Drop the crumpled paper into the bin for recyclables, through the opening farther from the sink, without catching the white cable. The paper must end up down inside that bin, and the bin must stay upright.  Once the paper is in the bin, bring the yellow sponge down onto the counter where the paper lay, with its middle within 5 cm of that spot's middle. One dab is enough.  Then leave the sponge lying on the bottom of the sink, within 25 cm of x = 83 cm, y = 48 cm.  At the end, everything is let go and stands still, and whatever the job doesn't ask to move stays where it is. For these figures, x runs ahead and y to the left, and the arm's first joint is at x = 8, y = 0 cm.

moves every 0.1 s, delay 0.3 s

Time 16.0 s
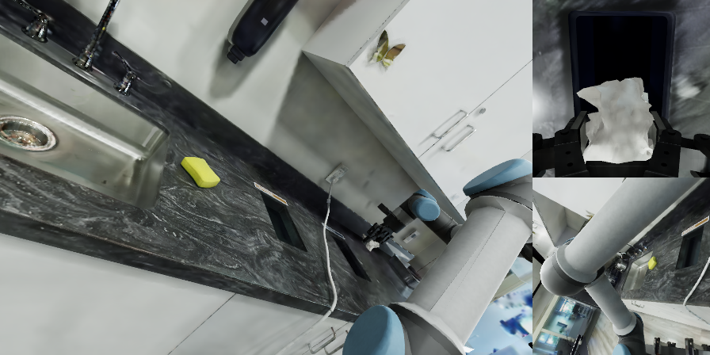C516 R689551462500600499595500532048

R500498500501500500537
R500498500501500500536
R500498500501500500521
R500498500500500500506
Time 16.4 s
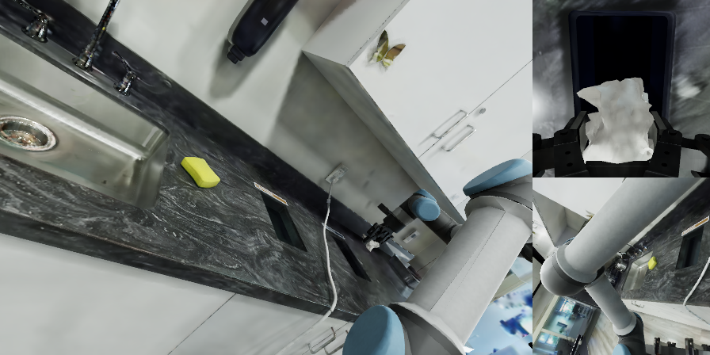C516 R689551462500600499595500532064

hold
hold
hold
hold
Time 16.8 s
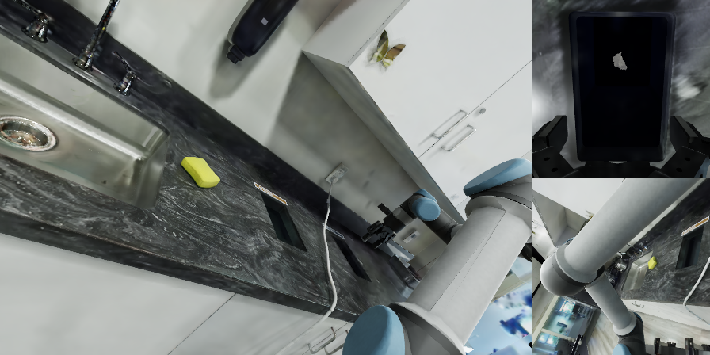C516 R689551462500600500595500532085

hold
hold
hold
R493500502500499500500
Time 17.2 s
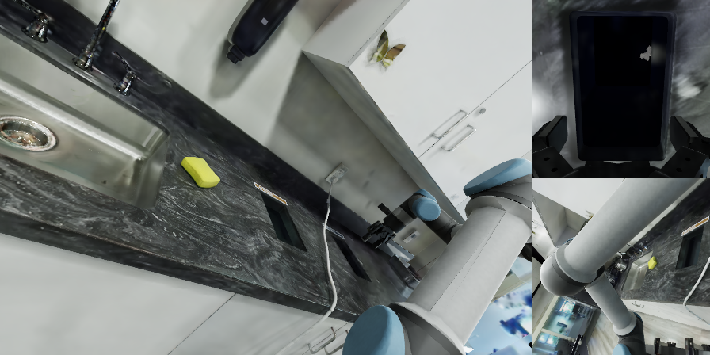C516 R689551462500600499595500532085

R472502507500497500500
R439503513500494500500
R398506519500490500500
R355508520500486500500
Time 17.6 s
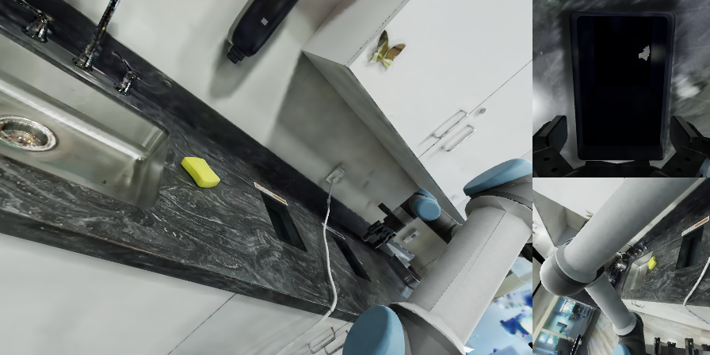C516 R689551462500600499595500533085

R376508515500488500500
R347509509500485500500
R384508503500489500500
R351509494500486500500
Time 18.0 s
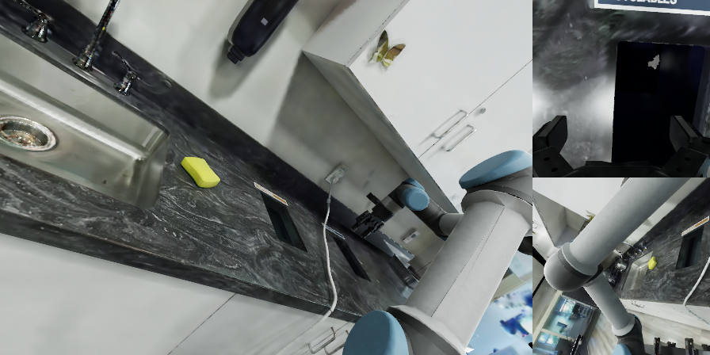C516 R664551467500600499591500541085

R385508493500489500500
R348510480500485500500
R381508482500488500500
R345510465500485500500
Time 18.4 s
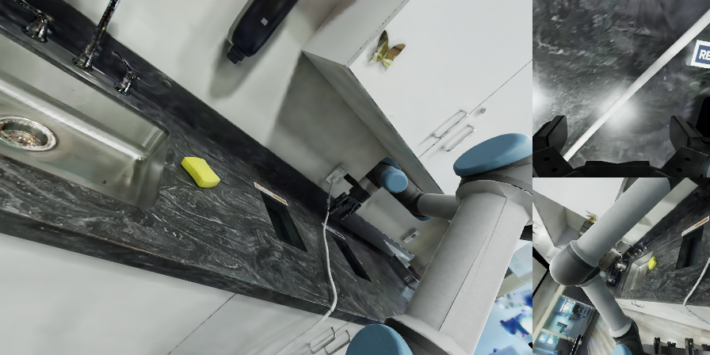C516 R632553468500600500587500550085

R379508470500488500500
R347510450500484500500
R382508458500488500500
R354510436500484500500
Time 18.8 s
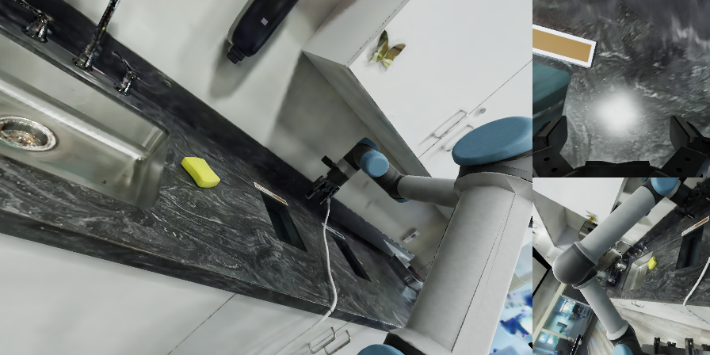C516 R600554463500600500580500559085

R389508447500488500500
R366510425500485500500
R398508439500489500500
R381510419500486500500
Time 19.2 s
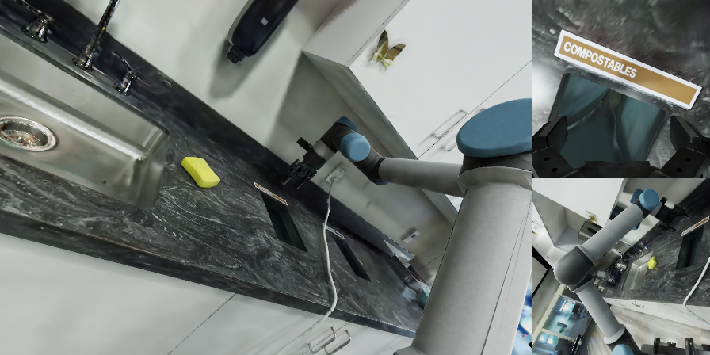C516 R568556452500600500573500568085

R411508435500489500500
R398509417500487500500
R396509406500486500500
R417508422500489500500
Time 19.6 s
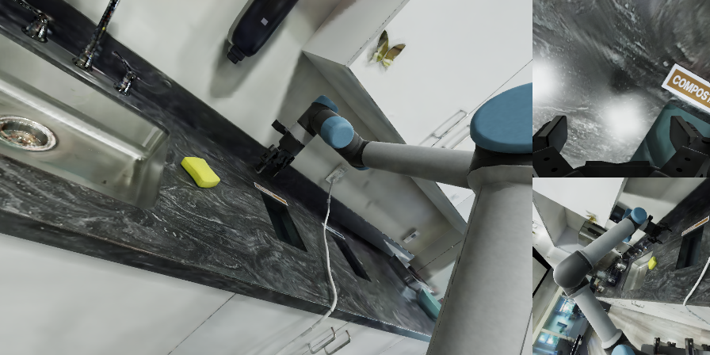C516 R541557436500600500565500576085

R421508418500489500500
R433507425500490500500
R447506437500492500500
R464505454500494500500
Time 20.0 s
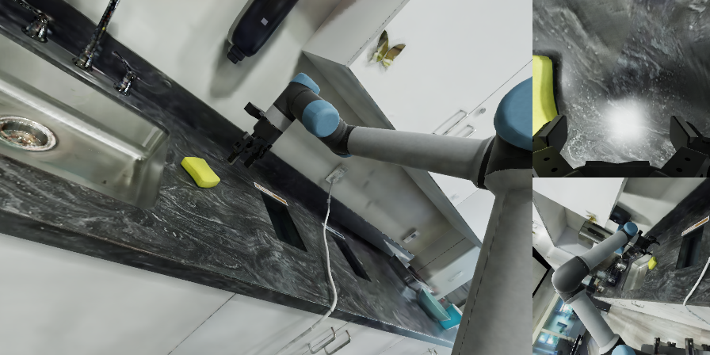C516 R519559417500600500557500582085

R478504471500496500500
R489504484
R495503491
R498503495
